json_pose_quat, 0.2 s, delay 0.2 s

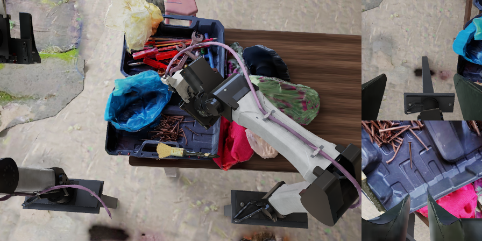R 220 -86 142, 19 26 -95, 83 -56 1, 22. L 276 356 328, 51 0 -86, 1 -100 1, 87. Camera -40 -31 884, 32 1 -95, 7 -100 1
{"right": {"position": [0.220, -0.086, 0.142], "rotation": [0.072, -0.872, -0.461, -0.147], "gripper": 0.022}, "left": {"position": [0.276, 0.356, 0.328], "rotation": [0.001, 0.964, 0.008, 0.266], "gripper": 0.087}}

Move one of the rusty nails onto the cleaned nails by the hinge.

{"right": {"position": [0.213, -0.076, 0.105], "rotation": [0.073, -0.867, -0.473, -0.136], "gripper": 0.021}}
